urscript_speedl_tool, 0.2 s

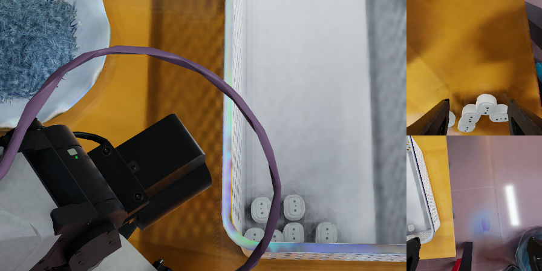R 324 470 162, 12 89 43, 96 0 -26, 90. L -115 745 163, -15 98 12, -59 1 -81, 49. Camera 770, 0 94 34, 100 0 0

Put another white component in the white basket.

speedl(in_tool([0.000, 0.000, 0.000, 0.00, 0.00, 0.00]), a=5) # right
rq_move(0) # right
speedl(in_tool([-0.001, 0.003, 0.013, 0.00, 0.00, 0.00]), a=5) # left
rq_move(113) # left
